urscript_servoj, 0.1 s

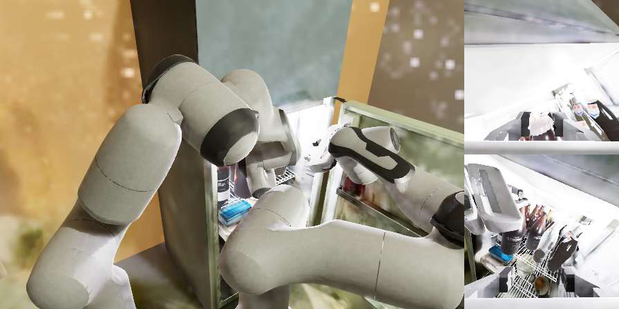R joints 56 -83 -96 -135 -37 147 -41, 489 -416 254, 69 57 -45, 73 -58 38, 57. L joints -94 33 51 -122 122 116 -97, 550 -210 300, 97 1 25, 11 -91 -40, 26. Camera -434 -70 745, 88 -6 -47, -7 -100 0
servoj([0.9737, -1.4571, -1.6669, -2.3528, -0.6459, 2.5633, -0.7207]) # right
rq_move(69) # right
servoj([-1.6398, 0.5833, 0.8839, -2.1300, 2.1282, 2.0173, -1.7010]) # left
rq_move(171) # left

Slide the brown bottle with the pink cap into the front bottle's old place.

rq_move(63) # right
servoj([-1.5592, 0.6597, 0.8611, -2.0627, 2.1670, 2.0561, -1.7783]) # left
rq_move(255) # left
